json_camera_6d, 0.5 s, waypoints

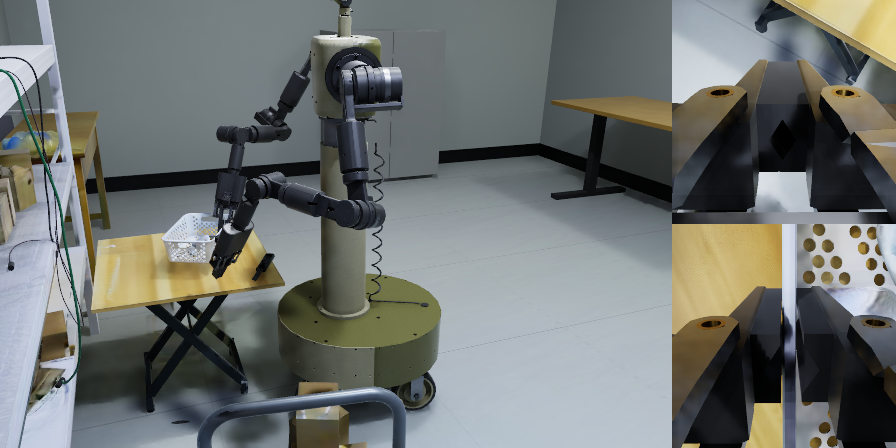R -397 23 2074, -18 98 1, -98 -18 2, 6. L -348 143 1748, -41 69 60, 64 -26 72, 0. Base. Camera 848, 0 -94 -34
{"right": {"position": [-0.397, 0.023, 2.074], "rotation": [-0.017, 0.005, -1.000, -0.983, -0.183, 0.016], "gripper": 0.006}, "left": {"position": [-0.348, 0.143, 1.748], "rotation": [-0.651, -0.681, 0.336, 0.642, -0.258, 0.722], "gripper": 0.000}, "base": [0.000, 0.000, 0.000]}

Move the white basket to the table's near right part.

{"right": {"position": [-0.411, 0.002, 2.139], "rotation": [-0.490, -0.036, -0.871, -0.807, -0.358, 0.469], "gripper": 0.000}, "left": {"position": [-0.348, 0.143, 1.748], "rotation": [-0.651, -0.680, 0.337, 0.642, -0.257, 0.722], "gripper": 0.000}, "base": [0.000, 0.000, 0.000]}
